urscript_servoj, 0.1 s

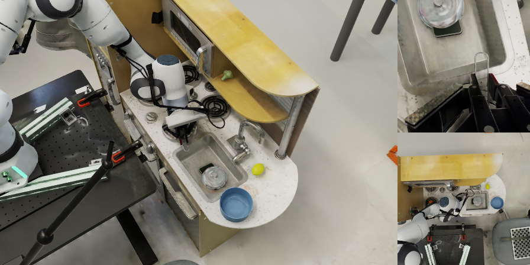R joints 37 67 -35 -111 45 159 -105, 537 -98 97, -5 -31 -95, -98 18 -1, 20. Camera 191 -794 1363, 28 46 -84, 86 -51 0
servoj([0.6452, 1.1723, -0.6028, -1.9353, 0.7919, 2.7703, -1.8330])
rq_move(198)

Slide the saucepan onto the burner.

servoj([0.6439, 1.1827, -0.6035, -1.9232, 0.7813, 2.7707, -1.8341])
rq_move(255)
